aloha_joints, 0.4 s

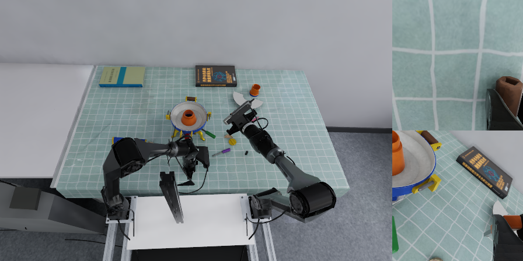R joints 16 69 -36 -17 -2 -14, 343 -192 227, 87 25 -43, 45 -76 47, 16. L joints -63 110 -64 2 48 27, 169 6 16, 0 1 -100, -100 -1 0, 19. Camera -194 -8 968, 52 -2 -85, -1 -100 2
[-1.092, 1.924, -1.122, 0.032, 0.843, 0.470, 0.19, 0.280, 1.197, -0.624, -0.292, -0.033, -0.251, 0.16]

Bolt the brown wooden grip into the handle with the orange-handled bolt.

[-1.096, 1.842, -1.195, 0.029, 0.995, 0.473, 0.00, 0.280, 1.197, -0.624, -0.292, -0.033, -0.251, 0.00]
